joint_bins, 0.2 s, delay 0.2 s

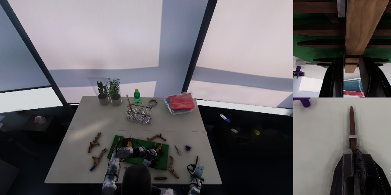R joints 18 -30 -30 -5 37 31 6, 221 -395 10, 78 -34 -53, -41 -91 -2, 6. L joints -98 11 -104 19 44 -21 -37, 302 -102 46, 40 -31 -86, 60 80 -1, 18. Camera -104 -17 1073, 69 -1 -73, 2 -100 3

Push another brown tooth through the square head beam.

136 114 121 113 137 140 140 0 128 128 128 128 128 128 128 0
